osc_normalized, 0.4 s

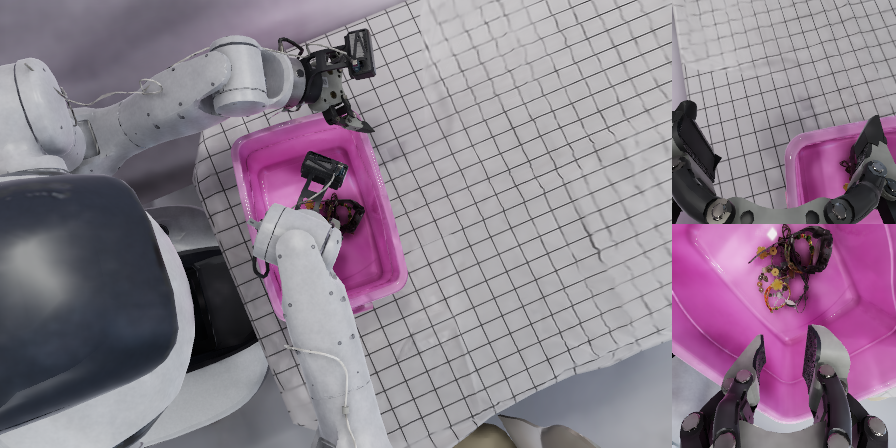R 310 50 203, 13 16 -98, 79 -61 1, 34. L 459 242 245, 80 -12 -59, -15 -99 0, 121. Camera 294 -64 1237, 5 11 -99, 96 -29 2

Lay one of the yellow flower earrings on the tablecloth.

[-0.013, 0.034, -0.279, -0.111, 0.081, 0.126, 0.44, 0.000, 0.000, 0.000, 0.000, 0.000, 0.000, -1.00]
